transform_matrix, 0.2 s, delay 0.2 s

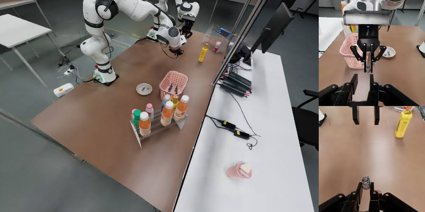R 533 -107 252, -5 62 -78, 100 7 0, 19. L 532 -8 345, 6 -83 -56, -100 -8 1, 28. Camera 844 -1156 876, -22 55 -81, 88 46 7
right matrix: -0.051 0.998 -0.047 0.533 0.781 0.069 0.621 -0.107 0.622 -0.005 -0.783 0.252; gripper: 0.019
left matrix: 0.055 -0.997 0.059 0.532 -0.557 -0.080 -0.826 -0.008 0.828 0.012 -0.560 0.345; gripper: 0.028

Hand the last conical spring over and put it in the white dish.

right matrix: -0.064 0.998 -0.009 0.482 0.976 0.065 0.207 -0.250 0.207 0.004 -0.978 0.204; gripper: 0.000
left matrix: 0.055 -0.997 0.058 0.532 -0.557 -0.079 -0.826 -0.008 0.828 0.013 -0.560 0.345; gripper: 0.029
